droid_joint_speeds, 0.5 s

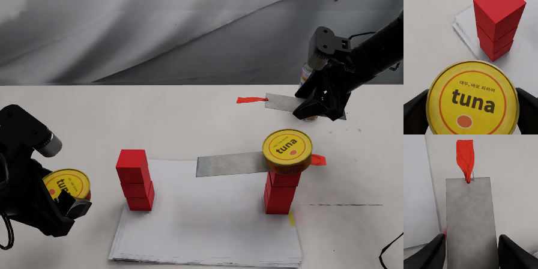R joints -2 119 -97 41 63 -94, 468 -184 132, 22 57 -79, 96 -27 8, 46. L joints -15 71 -31 -19 23 39, 270 208 134, 54 -24 -81, -57 -81 -14, 72. Camera 10 -13 488, 73 4 -69, 1 -100 -4

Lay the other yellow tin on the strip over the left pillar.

[0.53, -0.02, -0.39, -0.24, -0.01, 0.73, 1.00, 0.20, 0.11, -0.36, -0.45, 0.58, 0.77, 0.68]
